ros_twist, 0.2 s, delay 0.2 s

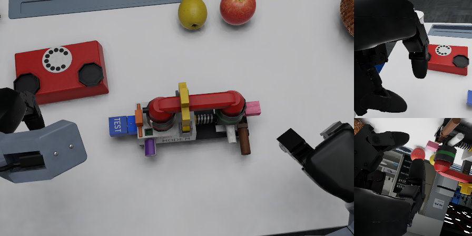R 215 -169 131, 53 13 -84, 54 71 45, 29, tips 4 65 128, 3 101 123, -41 42 60. L 243 214 183, -17 -17 -97, -98 12 15, 38, tips 4 -60 120, 0 -112 126, -40 -49 61. Camera 54 30 776, 34 -3 -94, -8 -100 0

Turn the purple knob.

right_twist: {linear: {x: -0.011, y: -0.017, z: -0.023}, angular: {x: 0.00, y: 0.00, z: 0.00}}
right_gripper: {position: 0.035}
right_thumb: {thumb_x: 0.000, thumb_y: 0.000, thumb_z: 0.000}
right_index: {index_x: 0.000, index_y: 0.000, index_z: 0.000}
right_middle: {middle_x: 0.000, middle_y: 0.000, middle_z: 0.000}
left_twist: {linear: {x: 0.000, y: 0.000, z: 0.000}, angular: {x: 0.00, y: 0.00, z: 0.00}}
left_gripper: {position: 0.044}
left_thumb: {thumb_x: 0.000, thumb_y: 0.000, thumb_z: 0.000}
left_index: {index_x: 0.000, index_y: 0.000, index_z: 0.000}
left_middle: {middle_x: 0.000, middle_y: 0.000, middle_z: 0.000}
